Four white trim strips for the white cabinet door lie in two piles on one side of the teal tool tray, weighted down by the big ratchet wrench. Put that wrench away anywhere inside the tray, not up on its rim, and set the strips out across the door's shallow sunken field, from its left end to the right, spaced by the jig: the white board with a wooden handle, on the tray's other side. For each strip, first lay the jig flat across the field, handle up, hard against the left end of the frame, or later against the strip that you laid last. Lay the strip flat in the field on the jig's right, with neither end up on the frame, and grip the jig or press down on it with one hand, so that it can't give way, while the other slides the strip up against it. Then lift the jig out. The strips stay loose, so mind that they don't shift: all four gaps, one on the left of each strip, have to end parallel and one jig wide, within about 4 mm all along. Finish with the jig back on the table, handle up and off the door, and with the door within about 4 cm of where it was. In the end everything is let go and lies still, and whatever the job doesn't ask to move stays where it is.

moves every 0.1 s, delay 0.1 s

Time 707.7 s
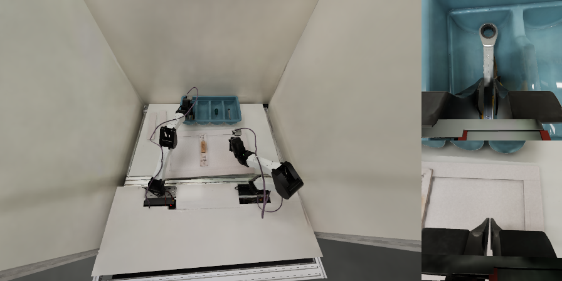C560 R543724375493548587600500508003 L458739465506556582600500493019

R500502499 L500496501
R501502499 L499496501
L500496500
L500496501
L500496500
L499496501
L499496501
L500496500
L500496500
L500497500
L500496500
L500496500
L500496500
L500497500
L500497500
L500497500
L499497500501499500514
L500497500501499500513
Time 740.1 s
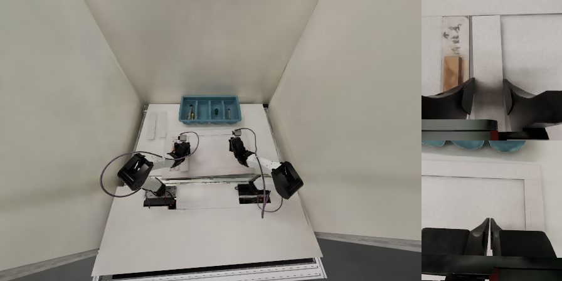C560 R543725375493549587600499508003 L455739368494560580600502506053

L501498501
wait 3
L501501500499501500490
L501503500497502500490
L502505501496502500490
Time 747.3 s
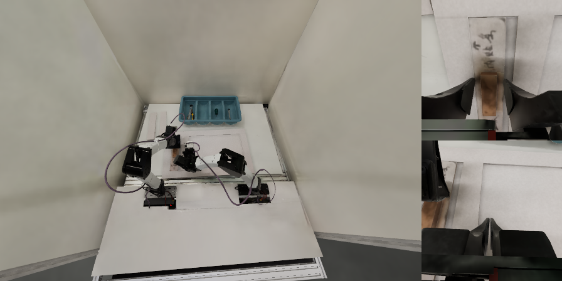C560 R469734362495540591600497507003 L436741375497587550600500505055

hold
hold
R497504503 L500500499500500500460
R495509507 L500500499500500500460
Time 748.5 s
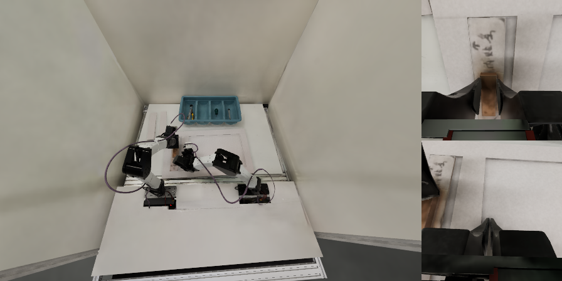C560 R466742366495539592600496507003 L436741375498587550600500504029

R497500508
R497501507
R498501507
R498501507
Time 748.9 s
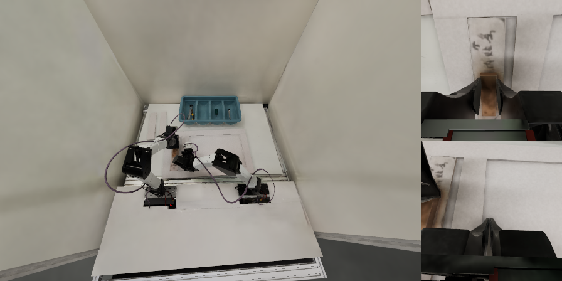C560 R465742366495539592600497507003 L436741375498587550600500504029

R498501506
R498501504
R498501501
R498501498
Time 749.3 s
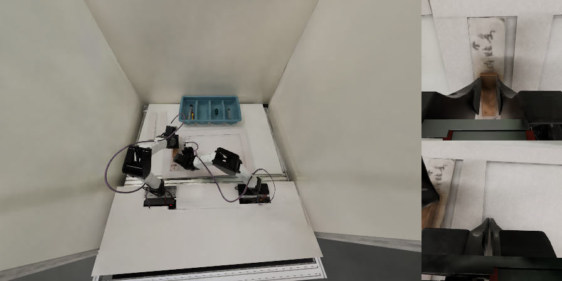C560 R465742368494540591600498508003 L436741375498587550600500504029

hold
hold
hold
R501500499500500500540
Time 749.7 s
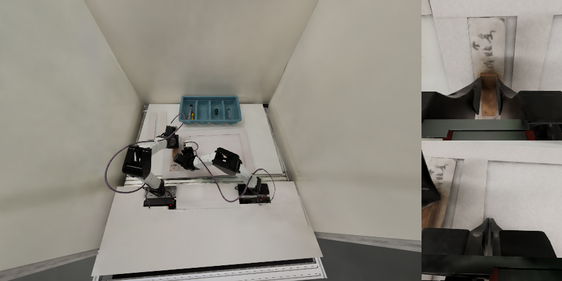C560 R465742368494540591600498508003 L436741375498587550600500504029

R500500499500500500540
R500500499500500500538
R500500499500500500511
R500500499500500500507
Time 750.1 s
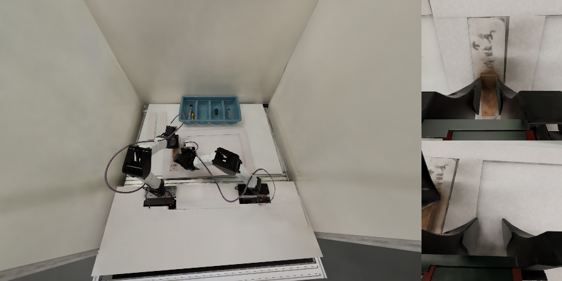C560 R465742368494540591600498508050 L436741375498587550600500504029

hold
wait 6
R503492505505503500500 L501487503504500499490
R505484509510506501500 L501472506509500498490
R514473510512507501500 L502459508514500497490
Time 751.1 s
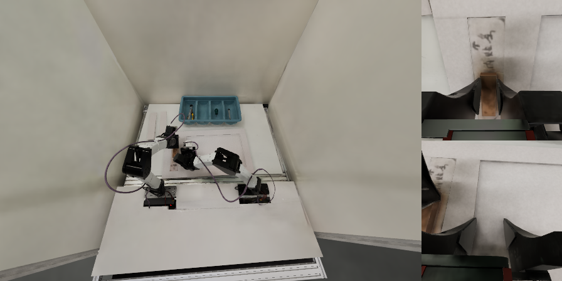C560 R465741369494538592600499507050 L436740375498586551600499504029

R523465509513508500500 L502447511518500496490
R541462504509506499500 L503446513518500496490
R554454500505504499500 L503451514516500497490
R569453503502502502500 L528474505505500499490
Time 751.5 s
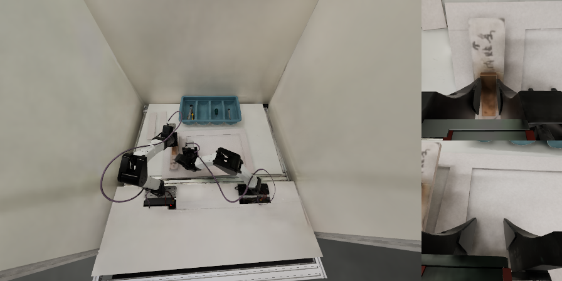C560 R475735368498534594600495504050 L437729377500578562600496504029

R577457510499502504500 L555491498496500501490
R586473514495500503460 L578500493489500501490
R586487514492497501460 L586506490485497502490
R582495511491495501465 L564509492486493502490
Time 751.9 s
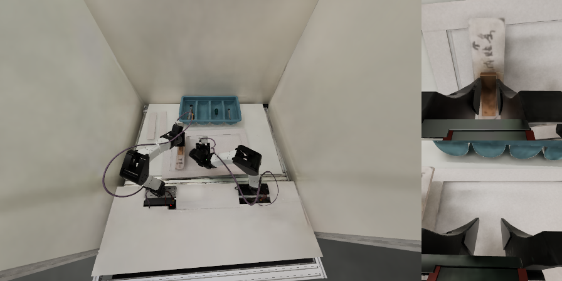C560 R500727372501537593600497500013 L458731375504584554600497496029

R577496509491493501492 L544509494488490503490
R562496507492492501500 L518506500493490503490
R550496505493491501500 L503502506497491502490
R532499502494491500500 L496497509500493502490
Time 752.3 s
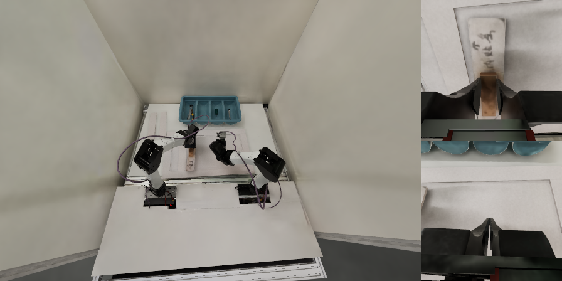C560 R525724376500545589600499501002 L469738373500590543600500501029

R523503499495491499500 L496494510502495501490
R513505496496492499500 L497492511503496501490
R510506495497494498500 L497491511503496501490
R506504495498496499500 L497491511503496501490
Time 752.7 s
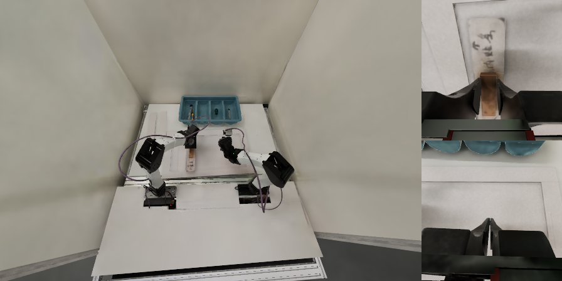C560 R529724376496547588600500505002 L468739373499590543600500501029

R504503496499497499500 L498491510503497501490
R505503496 L498491510503497501490
R506503496 L498491509503497501490
R506503496 L499491509503497501490
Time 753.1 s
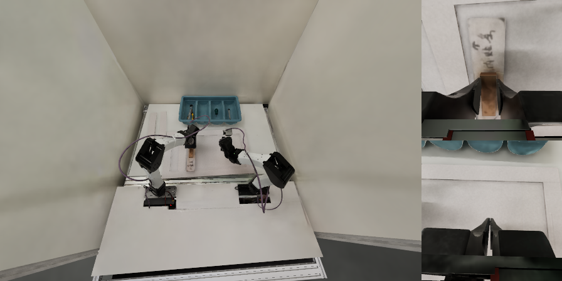C560 R529725376494548588600500507002 L468739374498590544600501502029

R506503497 L499492506502498500490
R505502498 L500494503
R502500499 L499498499
L499499498
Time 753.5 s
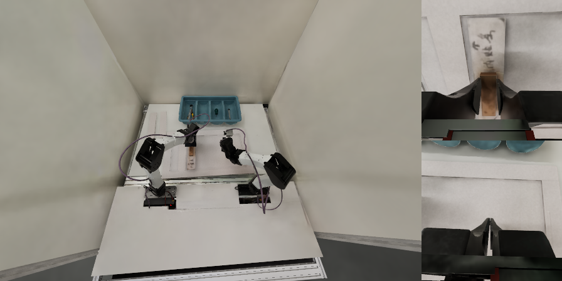C560 R531725375494549587600499508002 L468737376498589545600501504029

hold
hold
hold
hold
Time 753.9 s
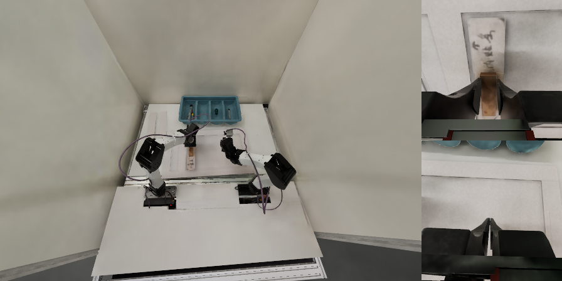C560 R530725375494549587600499508002 L467737376497590544600501504029

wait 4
L499502501
L498506501
L497509501
L496512501
L497512500
L497513498
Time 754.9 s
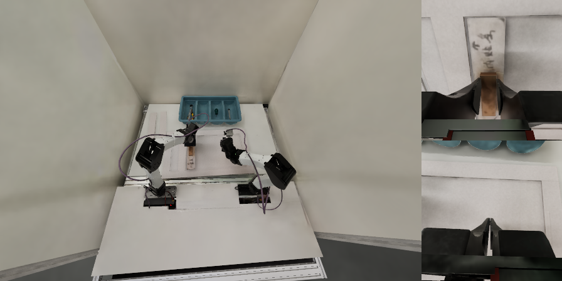C560 R530725375494548587600499508002 L467737378498589546600500506029

L497513497499501501490
L497514497
L496514497499501501490
L495515498500501502490
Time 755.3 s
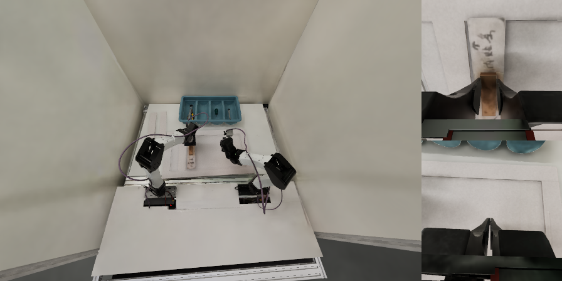C560 R530725375494548587600499508002 L467737378498588547600499506029

L495515497
L495515496500502502490
L494514496
L494514496501502502490
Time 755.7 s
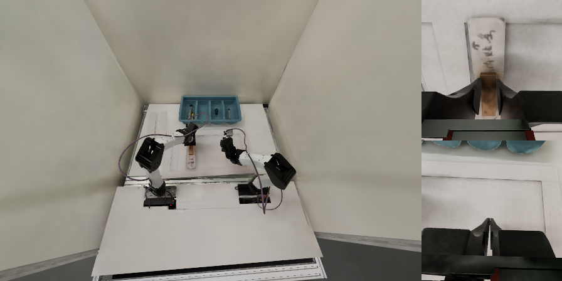C560 R530725375494548587600499508002 L467737379498588548600498506029

L494512496501502503490
L495511496501502503490
L496508497
L499503499
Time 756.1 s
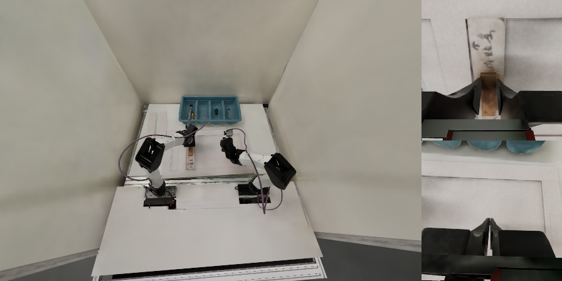C560 R530725375494548587600499508002 L465740378497588548600500505029

L500502500
hold
hold
hold
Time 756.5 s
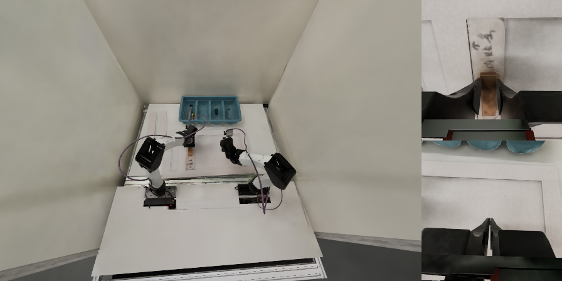C560 R530725375494548587600499508002 L465741378497587549600501505029

hold
L499500499
hold
L499500498
L499500498
L499500498
L498501498
L498501498
L498501498
L499501498
L499501498
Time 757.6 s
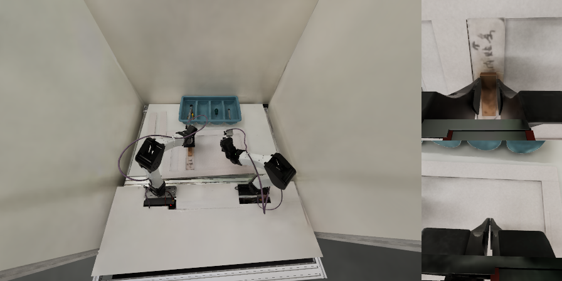C560 R530725375494548587600499508002 L465741378497587549600501505029

L499501498
L498501498
L499501498
L499501498
L499501498
L499501498
L499501498
L499501498
L499500498
L498501498
L499500498
L499501498
hold
L499500499
L498500499
L498500499
L499501498
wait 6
L500500499500501500532
L500501499500501500532
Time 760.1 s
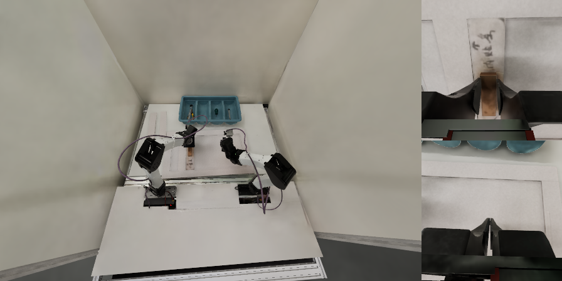C560 R530725375494548587600499508002 L465741378497587549600501505030

L500500499500501500530
L504496506503501498500
L505495507503501497500
L505496507503501497500
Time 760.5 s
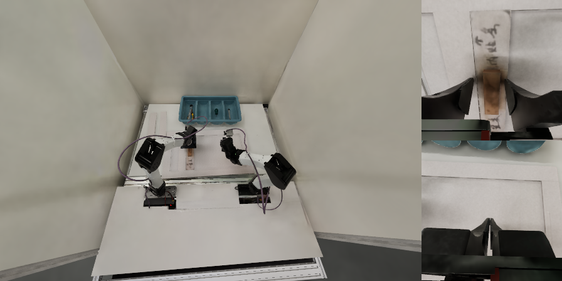C560 R530725375494548587600499508002 L464742376495588548600503505060

L506496506503501497500
L506496506503501497500
L506496506502501497500
L506481507506501495500
L507466508509501493500
L507452509513501492500
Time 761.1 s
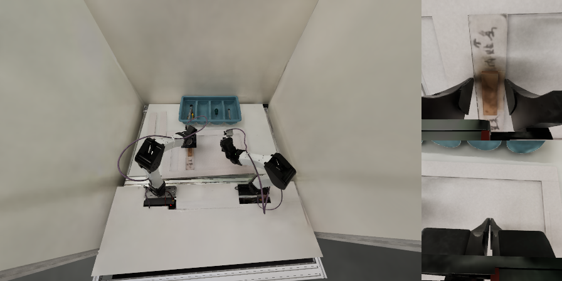C560 R530725375494548587600499508002 L465739377498586551600500505060

L507446509514501491500
L503455509512500493500
L498466510510500495500
L476482518508499498517
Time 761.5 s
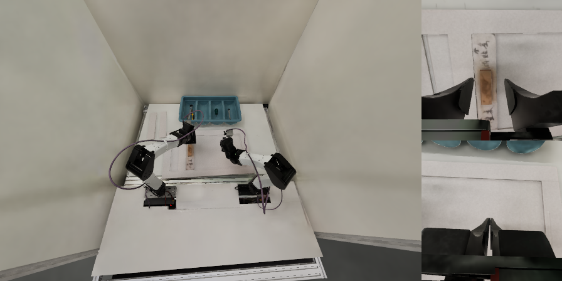C560 R530725375494548587600499508002 L466723380505578563600491503060

L454492527507498500517
L432501535507497501512
L424505538507498503500
L428505540508501503500
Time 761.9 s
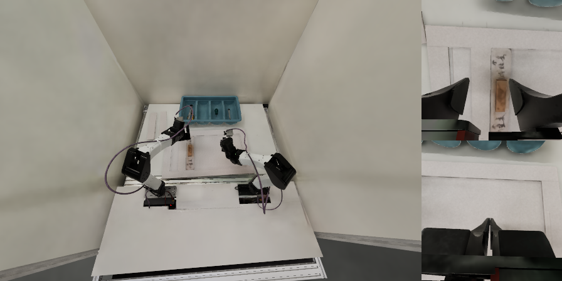C560 R530725375494548587600499508002 L443723389499574568599491511076

L432503543508503503500
L438505549508504504500
L442510555507504504500
L450504567509504504500
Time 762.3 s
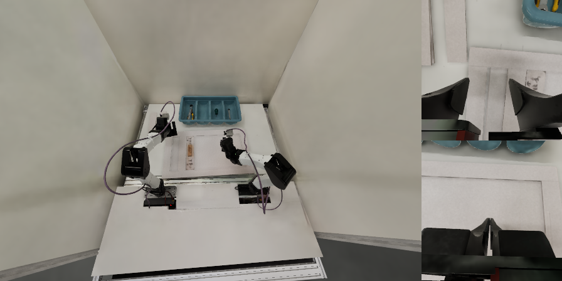C560 R530725375494548587600499508002 L421727400494571570599495514076

L454494578512503504500
L460489584513502505500
L463490583513501505500
L471493571510501504500
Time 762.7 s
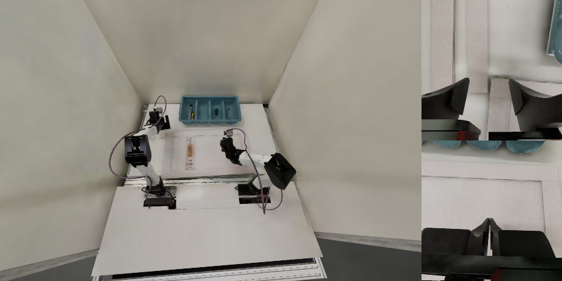C560 R530725375494548587600499508002 L409726419490565576599497515076

L475496559508501503500
L482497543506501503500
L486498534505501502500
L491500523504501501500
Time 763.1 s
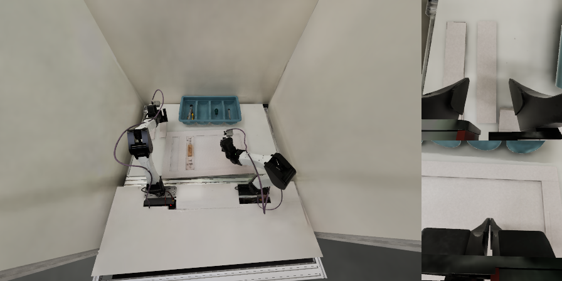C560 R530725375494548587600499508002 L403725433488560579599500515076

L493500518503501500500
L495500514
L496500513
L496500511
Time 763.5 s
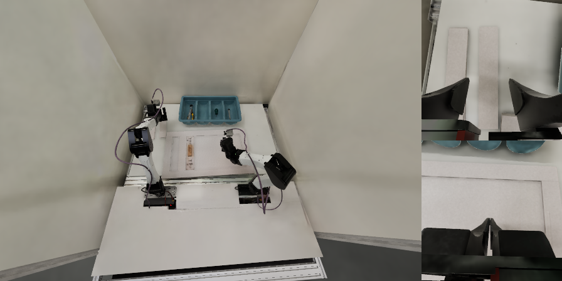C560 R530725375494548587600499508002 L402725435488559580599500515076

L497502510
L497503510
L497502510
L497502508
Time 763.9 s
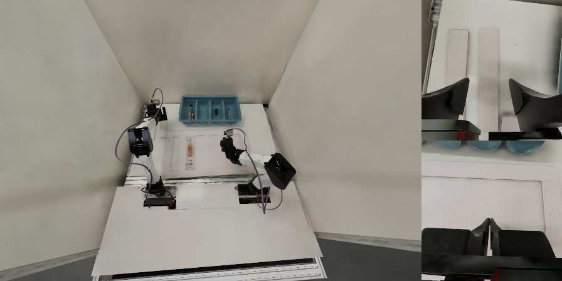C560 R530725375494548587600499508002 L402725436488559580599500514076

L498501505
L499498503
L500496503
L501497502
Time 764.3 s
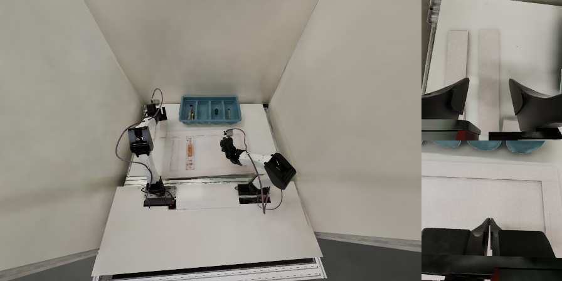C560 R530725375494548587600499508002 L401726437489559580599500514076

hold
hold
hold
hold
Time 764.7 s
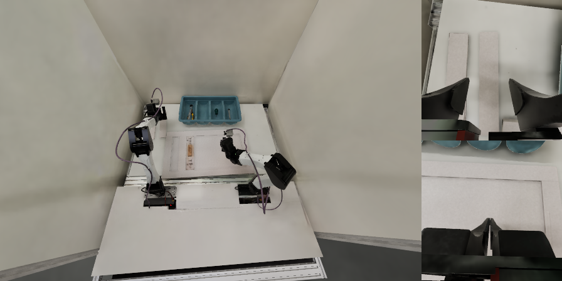C560 R530725375494548587600499508002 L401725438489558581599499514076

L499517503
L497532507
L496545509
L496552508
L496542505
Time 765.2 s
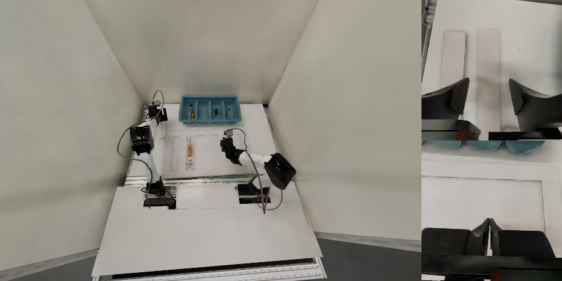C560 R530725375494548587600499508002 L400736440489559580599500514076

L496529503
L497517501
L498513499
L499513497
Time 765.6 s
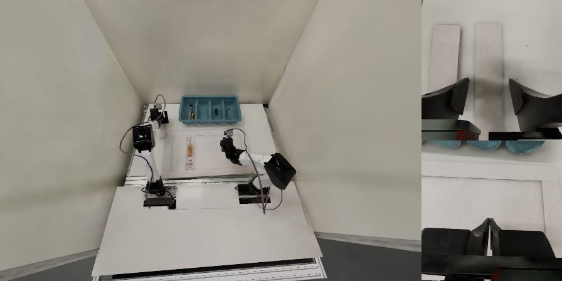C560 R530725375494548587600499508002 L400741442489557582599500514076

L499515494
L500516492
L500515491497500500500
L500514491497500500500
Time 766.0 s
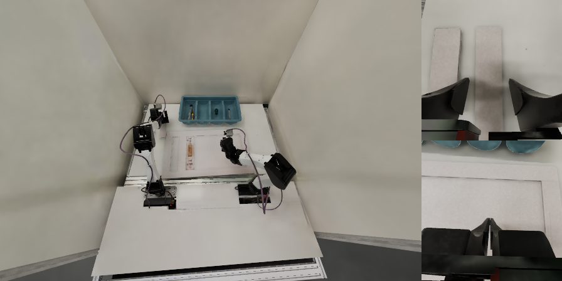C560 R530725375494548587600499508002 L399741443489555583599500514076

L500515491496500500500
L500515490496500499500
L500514491496500499500
L500510493497500499500
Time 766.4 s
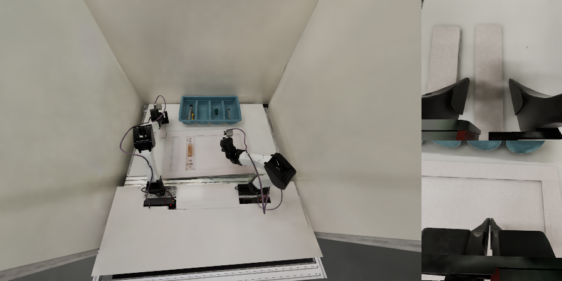C560 R530725375494548587600499508002 L400744442489557581599500514076

L499505497
hold
hold
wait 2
L501503497498499500482
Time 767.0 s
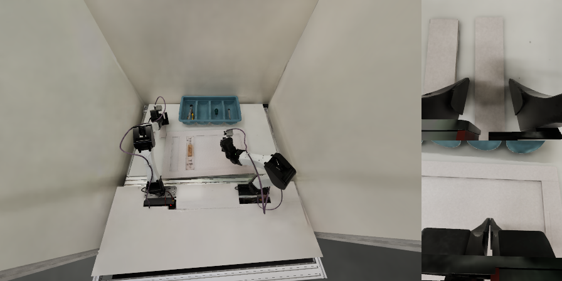C560 R530725375494548587600499508002 L399745441489558581599500514074

L501505495497499500482
L501505495497499500487
L501505495497499500500
L500504496
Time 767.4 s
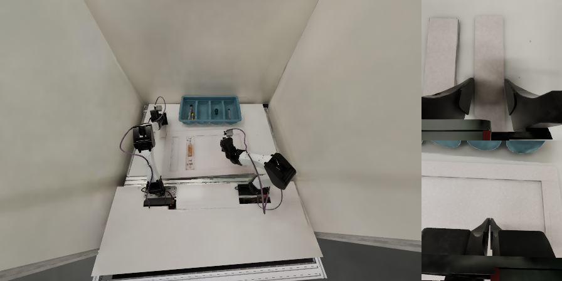C560 R530725375494548587600499508002 L399745441489558581599499514059

L500504496
L500504496497499500460
L500504496497499500460
L501504496497499500460
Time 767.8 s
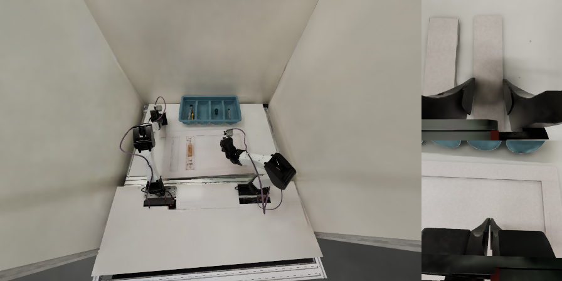C560 R530725375494548587600499508002 L399745441489558581599500514053

L501504496498499500460
L501504496498499500460
L501504496
L501504496
L500486498501500500490
L499469500504499501490
L499452502507499501490
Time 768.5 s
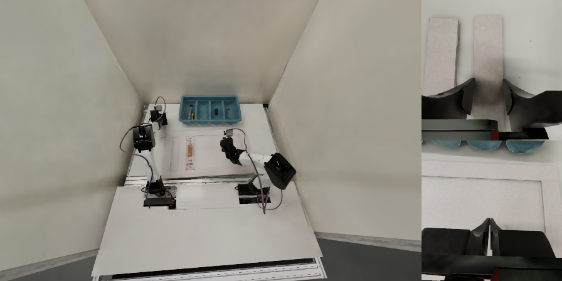C560 R530725375494548587600499508002 L399745440489559580599500514053

L500436505511500502490
L502426496514500502490
L506418488518500503490
L513421465517500502490
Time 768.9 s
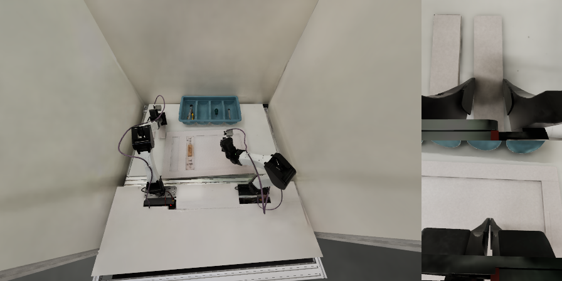C560 R530725375494548587600499508002 L400739434489561578599500514053

L518425452517500502490
L524430444518500502490
L527433443518501502490
L527436444519500502490
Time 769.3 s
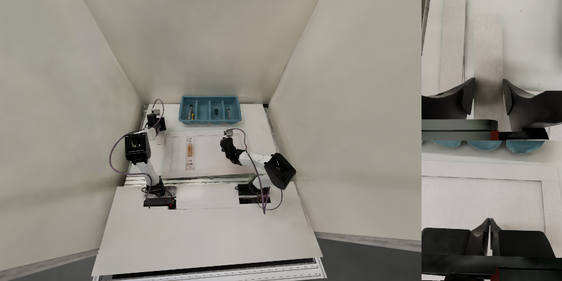C560 R530725375494548587600499508002 L406730410488561578599501514053

L526439444518500501490
L526444444517499501490
L527450443514499500490
L534459449511499499490
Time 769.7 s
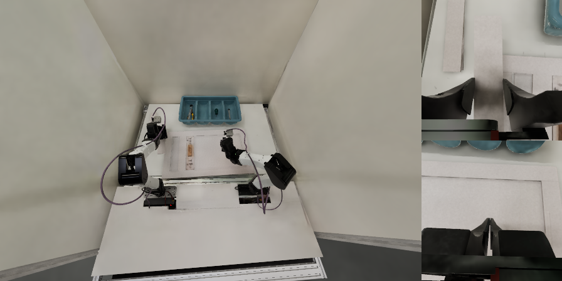C560 R530725375494548587600499508002 L416717386488554583599502513053

L539468455508499499490
L548478469505499498490
L552486478503499498490
L558491492502498498490
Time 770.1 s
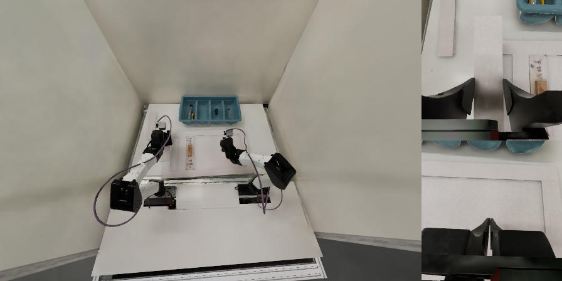C560 R530725375494548587600499508002 L431713374493553584600503507053

L561491501502496498490
L565487512504495497490
L569479519506494495490
L569476520508494493490
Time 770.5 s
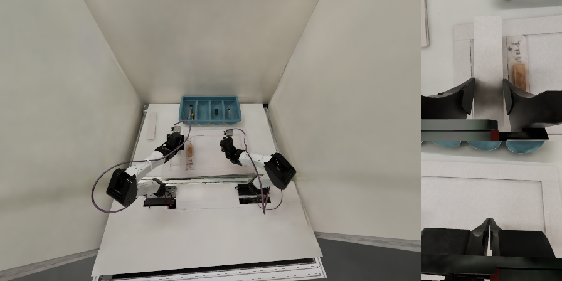C560 R530725375494548587600499508002 L451719371494561579600508501053

L569478517509494492490
L562485507509494492490
L557491499509494492490
L547498492510494492490
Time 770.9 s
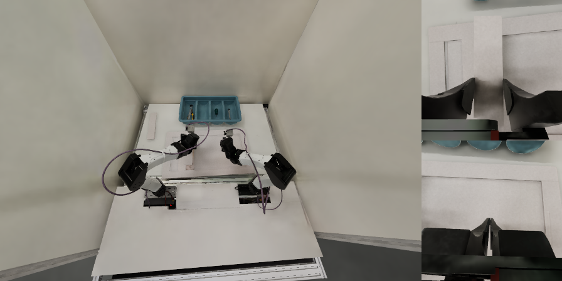C560 R530725375494548587600499508002 L472722369495562579600509500053

L542502491510493492490
L534509497510493492490
L528516503509493491490
L521518512508493491490
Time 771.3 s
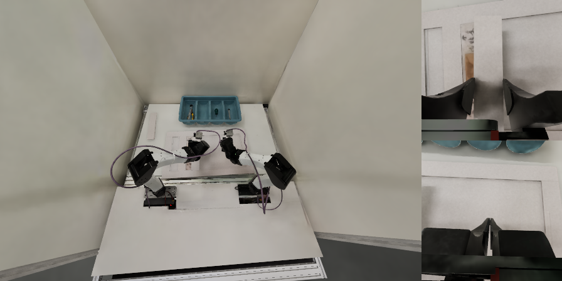C560 R530725375494548587600499508002 L479729364493561579599510501053

L517519517508494490490
L514513519507496491490
L512507521507496490490
L512499520507497490490
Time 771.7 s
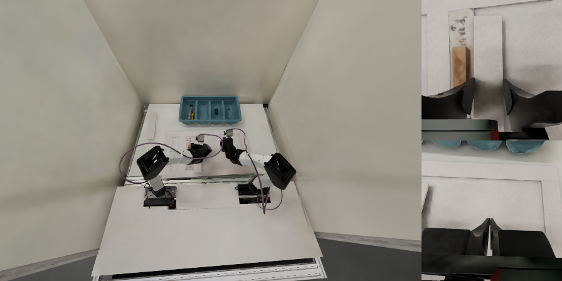C560 R530725375494548587600499508002 L481739365491562578599511503053

L511495520507497490490
L511494517506498491490
L511494514505499492490
L511494512505499493490
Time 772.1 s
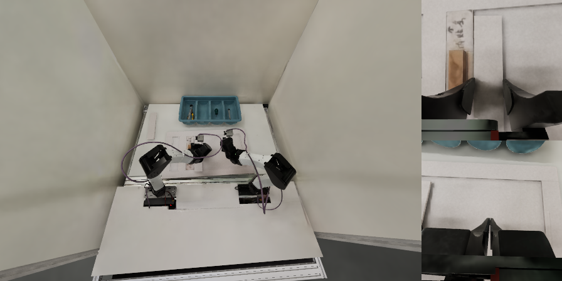C560 R530725375494548587600499508002 L481740367491561579600508505053

L510492512505500493490
L510492511505500493490
L510491511505500493490
L510491511505500493490
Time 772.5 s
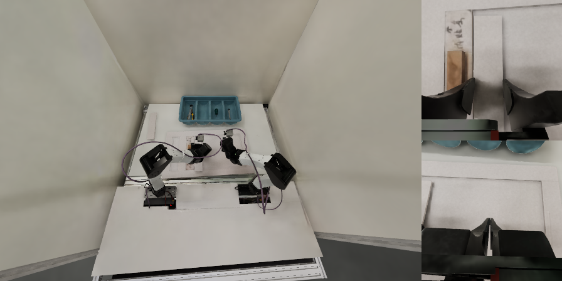C560 R530725375494548587600499508002 L482740368492561579600506506053

L509491510504500494490
L508493507504500496490
L505495505502500497490
L504496503
